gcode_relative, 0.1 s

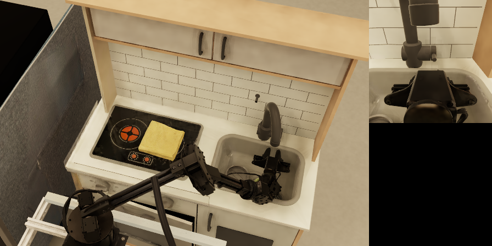R 394 -333 13, 98 6 -21, 6 -100 0, 19. Camera -333 -337 1066, 56 20 -80, 34 -94 0

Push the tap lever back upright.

G91 G1 X-0.3 Y-0.3 Z-0.7 A-0.4 B-0.2 C0.0 S16.2
